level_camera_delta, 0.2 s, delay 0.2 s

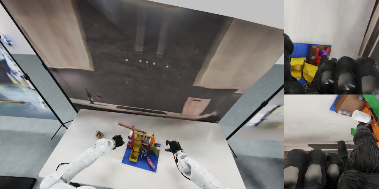R 218 1094 474, -69 70 19, -27 -1 -96, 29, tips -7 -121 184, -10 -167 183, -4 -125 121, 9 -127 111, 20 -126 101. L -202 1087 504, -22 97 5, 66 11 74, 66, tips -16 101 192, -17 185 190, 1 125 124, 13 124 111, 23 124 101. Camera 1274, 1 71 71, 100 -1 0

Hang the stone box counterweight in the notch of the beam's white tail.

R526473493500500500504t501499500i500501500l500500500 L461527529516497518503t500500500i500500500m500500500l500500500
